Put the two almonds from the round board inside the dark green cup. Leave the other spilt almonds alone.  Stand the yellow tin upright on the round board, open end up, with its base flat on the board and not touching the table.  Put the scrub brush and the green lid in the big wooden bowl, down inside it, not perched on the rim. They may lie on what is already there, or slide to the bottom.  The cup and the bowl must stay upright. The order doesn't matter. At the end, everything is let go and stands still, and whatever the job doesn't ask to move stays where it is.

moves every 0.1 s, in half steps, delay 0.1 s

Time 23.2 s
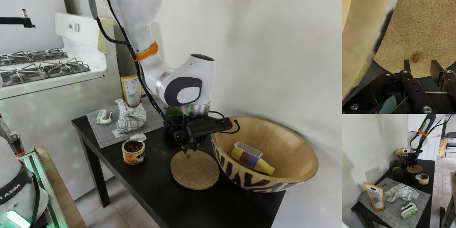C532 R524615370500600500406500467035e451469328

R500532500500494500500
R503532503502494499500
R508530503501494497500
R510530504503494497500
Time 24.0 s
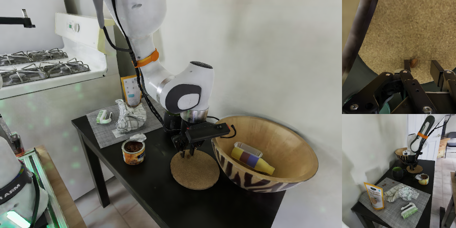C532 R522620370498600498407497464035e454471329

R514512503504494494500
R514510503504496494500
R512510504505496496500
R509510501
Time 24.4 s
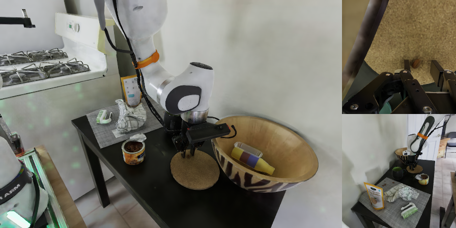C532 R523621370499600499407498464035e455472329

R505508502
R503504501
hold
hold
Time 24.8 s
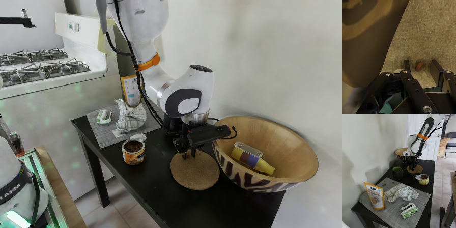C532 R524622370500600500408500462035e456473329

R499496503
hold
hold
hold
hold
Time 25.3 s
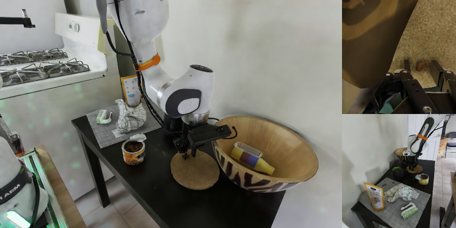C532 R525622370500600500407500462035e456473329

hold
hold
R498498501498500501465
R498498501498500501465
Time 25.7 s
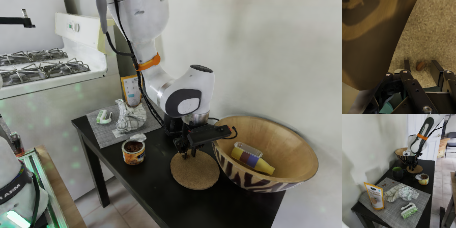C532 R524622370500600501407500462034e456473329

R498498501498500501468
R497498499498500501478
R497498499498500501487
R497498499498500501489
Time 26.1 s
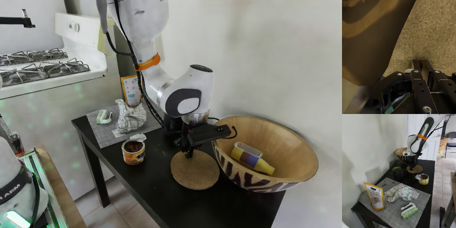C532 R524622371500600501407500462011e456473329

R498498496498500501489
R498498496498500501489
R498498496
R498498496
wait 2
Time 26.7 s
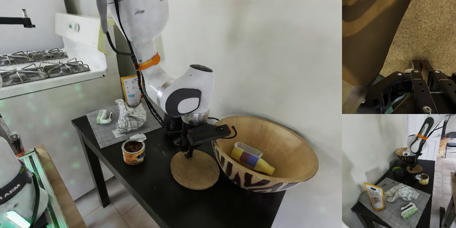C532 R524622371499600500408500462011e456473329

hold
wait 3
R499472507
R496444517499498498490
R489410548499490498490
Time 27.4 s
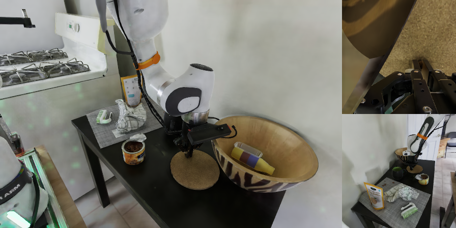C532 R524620371499600500408499461011e454471329

R480386577502484499490
R469382604502480499490
R464386617503476501490
R461400625503476501490
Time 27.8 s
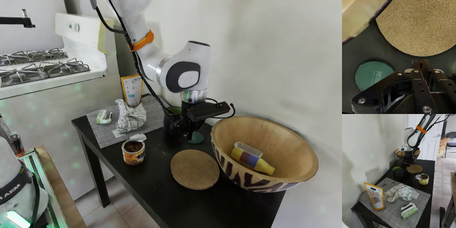C532 R522605381501600499411500454011e447466329

R460412629503476503490
R465434619503478503490
R468450606504482505490
R473464596504484505490
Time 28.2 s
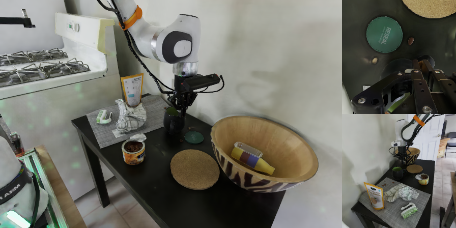C532 R516591399502600498418501443011e440463332

R482478572504490505490
R484514565504488505490
R483548563504488505490
R481570564502486506490
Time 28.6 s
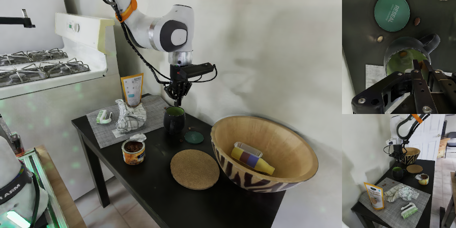C532 R512587409502600499422500437011e439463334

R492582553503486503490
R502580542505488502490
R512572530506492500490
R516560524506494500490
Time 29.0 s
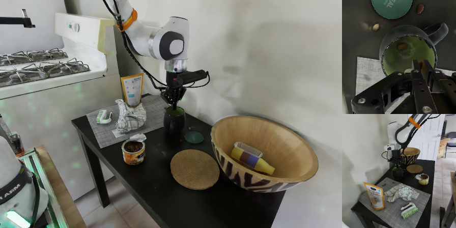C532 R508596414499600497426497432011e444467338

R515550522508496499490
R515542522507496497490
R515536520507496497490
R515534520506496498490
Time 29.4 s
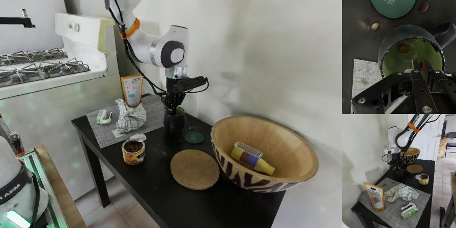C532 R508602415499600497428497431011e447470339

R512534519506496498490
R513536521507496497490
R513532521507496497490
R512526519507498497490
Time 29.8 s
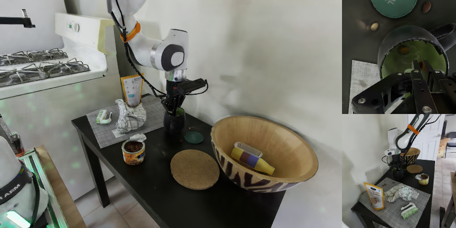C532 R508604415499600497428497430011e448471340

R512520519506498498490
R512516519506498498490
R512514519506498498490
R511516517506498498490
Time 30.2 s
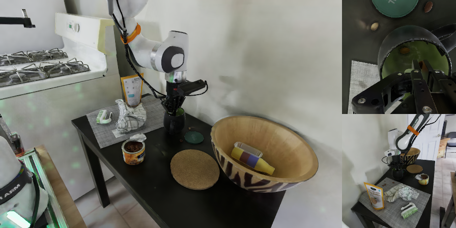C532 R508605415499600497429497430011e449471341

R511516515506498500490
R508512510
R504506505
hold
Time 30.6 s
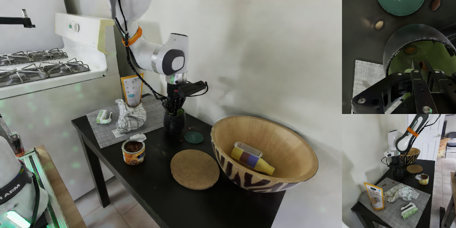C532 R510608417500600500429500430011e450473341

hold
R501496497
R501496497
R498496496
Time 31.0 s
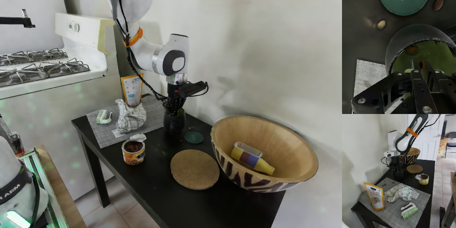C532 R510608417500600500429500429011e451473341

R497498497
R495498498
R496498500
R496498500
R496498500
R496498500
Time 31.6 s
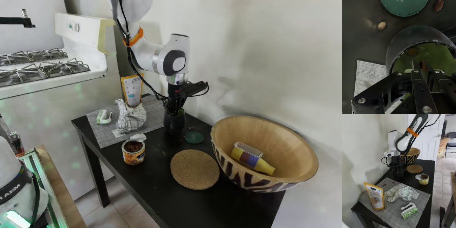C532 R510607417500600500430500429011e451473341

R495498498
R497498497
R497498497
R497498497
R497498497500502500514
R497498497500502500508
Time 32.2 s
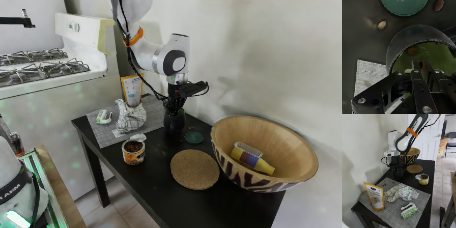C532 R510607417500600500430500429011e451473341

R497498497500502500508
hold
hold
hold
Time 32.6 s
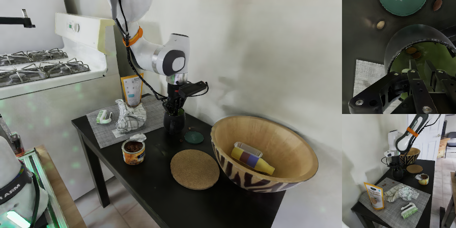C532 R510607417500600500429500429018e451473341

hold
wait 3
R498458496
R496414491
R478386468499498498500
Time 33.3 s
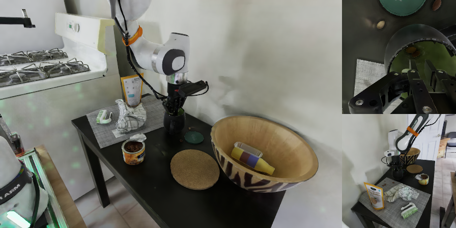C532 R510605417500600501429501430018e449471340

R457374442496494500500
R438402419494492502500
R428436409494492502500
R427464407494494502500
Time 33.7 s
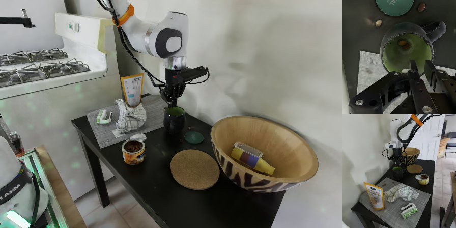C532 R506590412501600502428502430018e439463334

R425488408496494502514
R427498411498494501514
R433502417499492498511
R437508420501492497500
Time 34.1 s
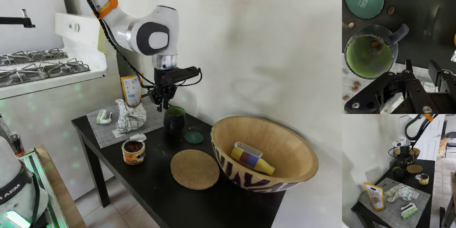C532 R495588399498600500429499430031e426457329

R438510424500492496500
R439512426500492496500
R440516428500492496500
R440518429501492497500
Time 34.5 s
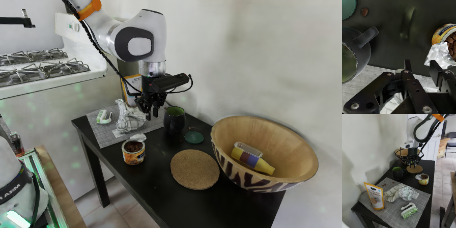C532 R486591387498600499430498429033e416454325

R443518430503492497500
R444520432503492497500
R444522437502492495500
R447522444502492495500
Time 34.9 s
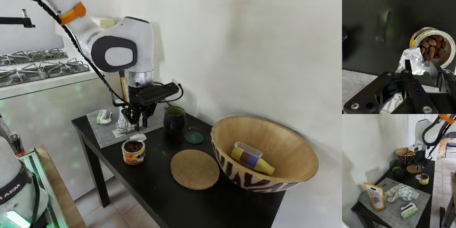C532 R477595376498600499430498428033e408453322

R461514462503492497500
R469514472503492497500
R475512480503492497500
R479514485502494499500
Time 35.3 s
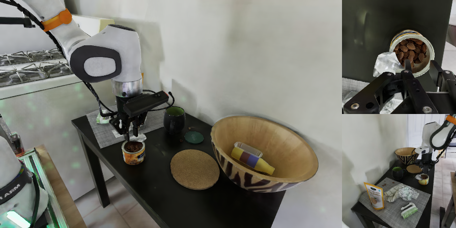C532 R470599368499600499431499428033e402453320

R481514491502494499500
R485512495502494499500
R489508500504492498500
R490506502504492498500
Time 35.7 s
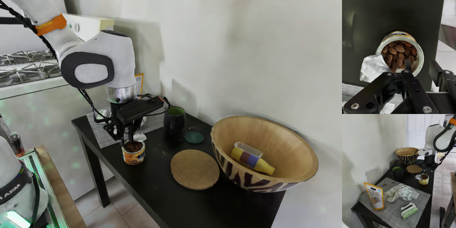C532 R466602364499600499431498428033e401453319

R493506503504492498500
R493506503504494498500
R493504503502494499500
R497502508502494499500
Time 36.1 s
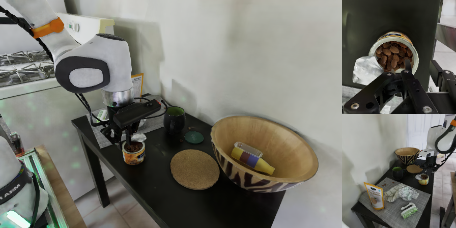C532 R465604362500600499431499428033e401453319

R500498511502492499500
R502496514504492498500
R502496516504492498500
R502494516504494498500
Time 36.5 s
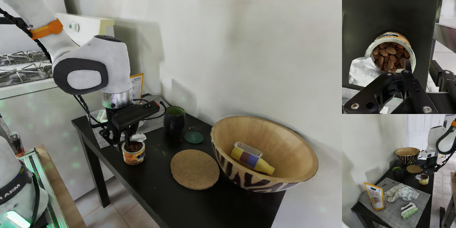C532 R464605361500600499431499427033e401453319

R502494516503494501500
R504496514
R504496509
R503498507
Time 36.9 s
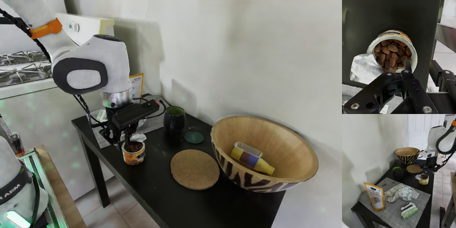C532 R464604362500600500433500426033e401453318

R502498506
R500500504
hold
hold
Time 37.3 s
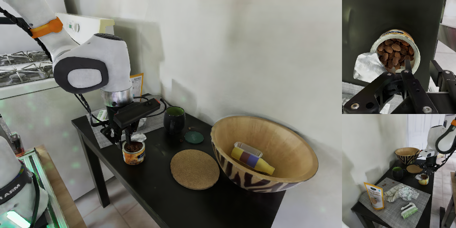C532 R465604363501600500433501425033e401453318

R497504499
R497504499
R497502499
hold
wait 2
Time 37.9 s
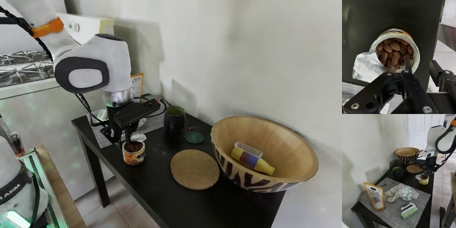C532 R464604363500600500433500425033e402453318

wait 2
R500514500
R499526498
R499534498499502498500
R503534501
